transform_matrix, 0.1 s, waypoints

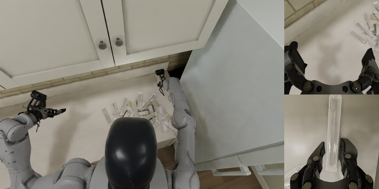R 713 -189 30, 52 20 -83, 36 -93 0, 30. L 354 460 309, 76 -29 -58, -34 -94 2, 121. Camera 22 -35 1120, 47 0 -88, 5 -100 2
right matrix: 0.773 0.358 0.524 0.713 0.297 -0.934 0.201 -0.189 0.561 0.000 -0.828 0.030; gripper: 0.030
left matrix: 0.550 -0.344 0.761 0.354 -0.187 -0.939 -0.289 0.460 0.814 0.016 -0.580 0.309; gripper: 0.121

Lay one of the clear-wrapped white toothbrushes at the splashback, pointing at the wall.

right matrix: 0.773 0.357 0.525 0.713 0.296 -0.934 0.199 -0.189 0.561 0.001 -0.828 0.050; gripper: 0.031
